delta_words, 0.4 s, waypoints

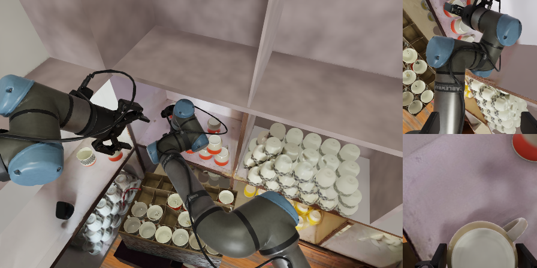R -123 960 737, -20 93 30, 83 0 56, 75. L -171 542 430, 52 77 36, 58 -63 52, 87. Camera 1002, 0 78 62, 100 0 0

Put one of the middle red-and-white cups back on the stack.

R right 2 up 8 near 4 tipaway 0 open 12 L right 0 open 1
